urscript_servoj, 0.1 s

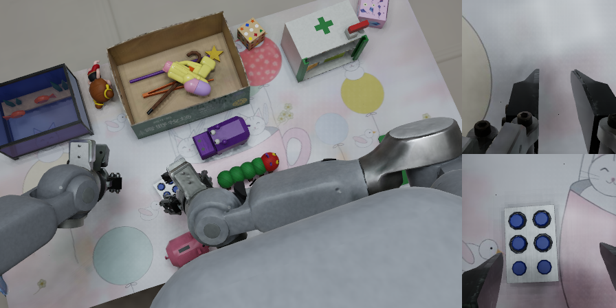R joints -32 72 -60 93 87 -14 64, 310 84 95, 39 19 -90, 33 -94 -5, 67. L joints 8 -40 77 -93 -94 22 -30, 379 226 78, 25 -10 -96, -34 -94 1, 22. Camera 99 33 1221, 21 -7 -97, -31 -95 0
servoj([-0.5543, 1.2495, -1.0461, 1.6276, 1.5178, -0.2517, 1.1135]) # right
rq_move(63) # right
servoj([0.1321, -0.6946, 1.3517, -1.6258, -1.6417, 0.3805, -0.5293]) # left
rq_move(193) # left

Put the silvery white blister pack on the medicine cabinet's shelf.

servoj([-0.5971, 1.2806, -1.0804, 1.6151, 1.4605, -0.1984, 1.1519]) # right
rq_move(62) # right
servoj([0.1035, -0.7013, 1.3928, -1.6255, -1.6604, 0.3607, -0.5272]) # left
rq_move(190) # left
